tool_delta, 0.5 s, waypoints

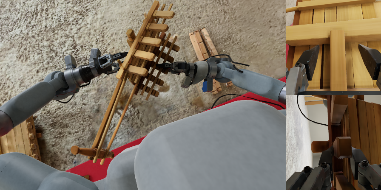R 61 842 283, -98 -18 4, 18 -98 -9, 22. L -50 762 291, 94 -11 32, -14 -99 7, 61. Camera 1191, 0 98 19, 100 0 0

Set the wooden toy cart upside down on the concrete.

R500501501500500500478 L499500511500499500459
